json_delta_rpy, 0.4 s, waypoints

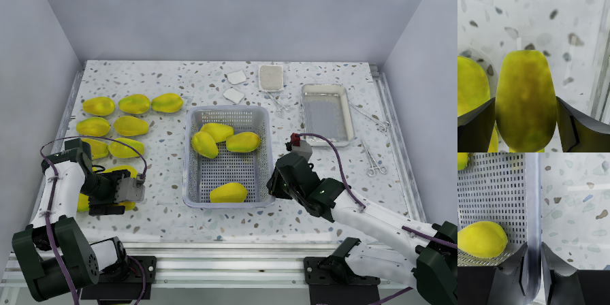R 222 -120 96, 65 26 -71, 2 -94 -33, 14. L 175 328 77, 7 -35 -93, -100 2 -8, 65. Camera -159 7 962, 49 0 -87, 1 -100 0

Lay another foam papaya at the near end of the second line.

{"right": {"position": {"x": 0.1, "y": -0.5, "z": -0.2}, "rotation": {"roll": 0.2, "pitch": 0.2, "yaw": 0.2}, "grip": 0.00}, "left": {"position": {"x": 3.2, "y": 6.6, "z": -24.3}, "rotation": {"roll": 0.4, "pitch": -0.8, "yaw": 0.1}, "grip": 0.42}}
